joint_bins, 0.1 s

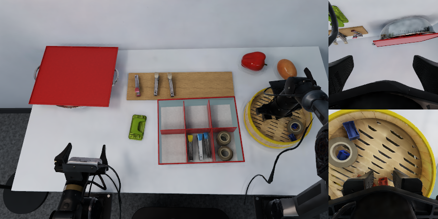R joints -5 105 -61 0 51 -12, 319 -322 40, -1 0 -100, -11 99 0, 40. L joints -1 -1 1 3 25 2, 173 299 145, 93 3 -37, 2 99 12, 100. Camera 10 15 854, 38 6 -92, 2 -100 -5

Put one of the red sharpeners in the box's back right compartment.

128 128 128 128 128 128 99 128 128 128 128 128 128 255
